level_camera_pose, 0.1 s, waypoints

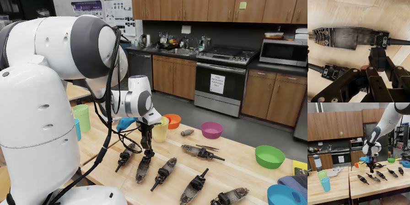R -49 586 741, 6 100 -3, 15 2 99, 20. Camera 676, -2 43 90, 100 4 0
R488647435506600497515502599020

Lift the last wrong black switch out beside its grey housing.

R492648441485599498512503599000
